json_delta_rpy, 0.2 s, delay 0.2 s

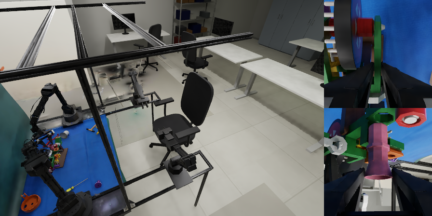R 125 -31 180, -32 64 -70, -88 -47 -4, 29. L 169 73 136, 0 -1 -100, 98 -20 0, 7. Camera -346 1033 1182, -32 -70 -63, -91 42 0

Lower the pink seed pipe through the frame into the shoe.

{"right": {"position": {"x": 1.0, "y": 0.1, "z": 6.2}, "grip": 0.00}, "left": {"grip": 0.00}}
